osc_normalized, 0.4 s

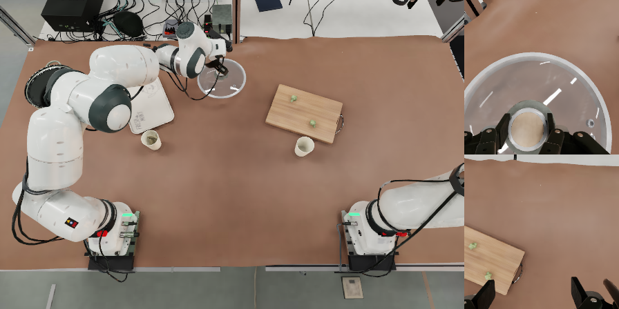R 616 -583 496, 9 -3 -100, 8 -100 4, 89. L 685 82 121, 28 -31 -91, -71 -71 3, 48. Camera -89 25 1037, 35 1 -94, 0 -100 -1

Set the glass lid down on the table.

[0.000, 0.000, 0.000, 0.000, 0.000, 0.000, -1.00, 0.021, -0.149, -0.227, -0.001, -0.005, -0.002, 0.83]
